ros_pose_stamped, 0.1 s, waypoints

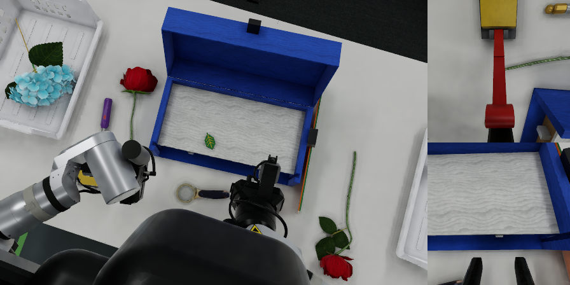R 290 -83 87, 66 6 -75, 9 -100 0, 38. L 210 198 105, 1 0 -100, 98 18 1, 0. Camera 168 -9 1071, 19 6 -98, 30 -95 0
right_pose: {position: {x: 0.2905, y: -0.0825, z: 0.0875}, orientation: {x: -0.934, y: -0.040, z: -0.356, w: 0.015}}
right_gripper: {position: 0.0382}
left_pose: {position: {x: 0.2097, y: 0.1978, z: 0.1047}, orientation: {x: 0.642, y: 0.767, z: 0.000, w: 0.004}}
left_gripper: {position: 0.0000}

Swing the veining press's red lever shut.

right_pose: {position: {x: 0.2909, y: -0.0823, z: 0.0872}, orientation: {x: -0.934, y: -0.045, z: -0.355, w: 0.016}}
right_gripper: {position: 0.0377}
left_pose: {position: {x: 0.2064, y: 0.2099, z: 0.1078}, orientation: {x: 0.642, y: 0.767, z: 0.001, w: 0.002}}
